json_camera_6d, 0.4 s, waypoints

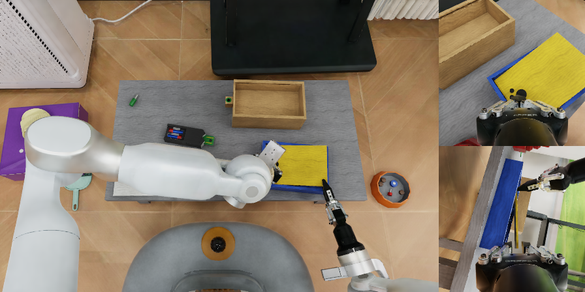R 292 106 868, -24 -88 41, -23 -35 -91, 18. L 154 52 914, 33 -7 94, 76 61 -22, 0. Camera 1198, 0 -34 -94
{"right": {"position": [0.292, 0.106, 0.868], "rotation": [-0.943, 0.312, 0.119, -0.232, -0.355, -0.906], "gripper": 0.018}, "left": {"position": [0.154, 0.052, 0.914], "rotation": [0.557, -0.792, -0.250, 0.764, 0.606, -0.220], "gripper": 0.000}}

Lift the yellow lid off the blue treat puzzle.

{"right": {"position": [0.292, 0.104, 0.869], "rotation": [-0.942, 0.314, 0.122, -0.234, -0.352, -0.906], "gripper": 0.000}, "left": {"position": [0.154, 0.052, 0.913], "rotation": [0.557, -0.792, -0.250, 0.764, 0.607, -0.220], "gripper": 0.000}}
